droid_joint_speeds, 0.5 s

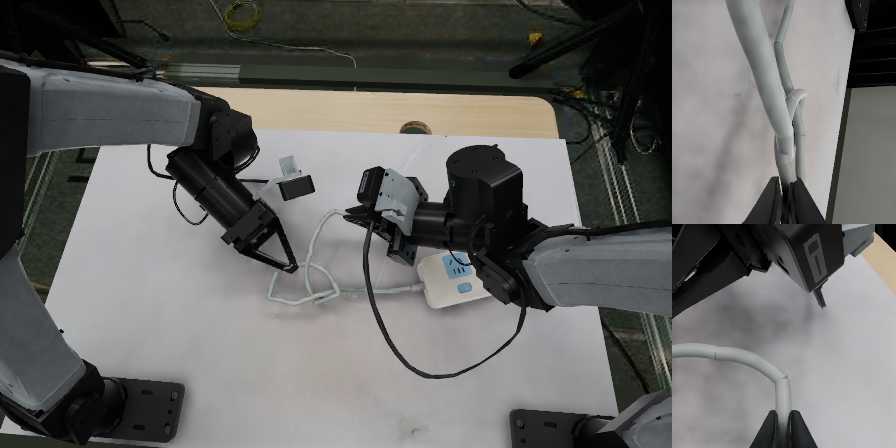R joints 36 101 31 39 -35 -27, 264 -1 68, 23 88 -41, 97 -20 12, 6. L joints -21 117 66 -67 56 45, 195 85 60, -54 -68 -49, -46 -25 85, 6. Camera 53 -5 558, 37 6 -93, 7 -100 -3

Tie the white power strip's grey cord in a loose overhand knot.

[0.00, 0.01, 0.01, -0.01, -0.01, 0.00, 1.00, 0.00, 0.01, 0.01, -0.02, -0.01, 0.01, 1.00]
